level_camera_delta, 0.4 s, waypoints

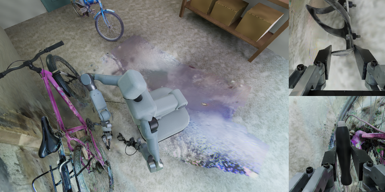R -335 1297 148, 6 55 -83, -82 -45 -36, 22. L -229 1671 247, -77 57 28, 63 64 45, 33. Camera 1700, 0 89 46, 100 0 0

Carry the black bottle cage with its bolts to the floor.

R500500501500501500478 L500512500500500500488
